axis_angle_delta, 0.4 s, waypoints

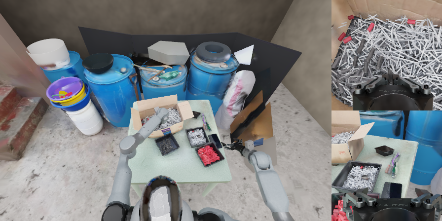R 541 -444 192, 76 30 -58, 39 -92 3, 101. L 742 101 53, 30 16 -94, 56 -83 4, 8. Camera -58 -20 1184, 66 4 -75, 6 -100 0

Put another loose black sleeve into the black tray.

left position: -4.5 -2.4 9.8; rotation: 0.36 -0.44 -0.82 11.5; gripper: 0.0
